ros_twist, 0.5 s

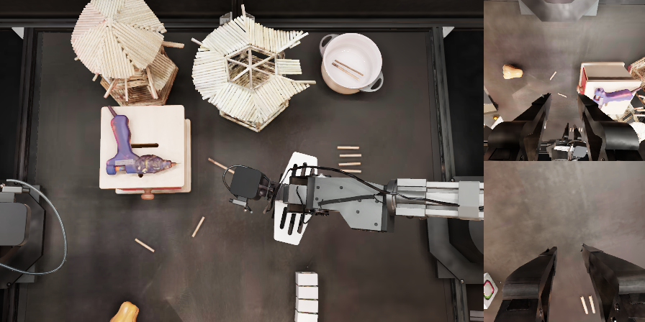R 54 -90 54, 3 13 -99, 97 -24 0, 25. L 12 316 246, 1 -26 -97, 100 2 1, 32. Camera -2 -3 871, 16 -1 -99, -1 -100 1

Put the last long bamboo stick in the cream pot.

right_twist: {linear: {x: 0.058, y: 0.091, z: -0.001}, angular: {x: 0.24, y: -0.10, z: -0.35}}
right_gripper: {position: 0.026}
left_twist: {linear: {x: 0.000, y: 0.000, z: 0.000}, angular: {x: 0.00, y: 0.00, z: 0.00}}
left_gripper: {position: 0.032}
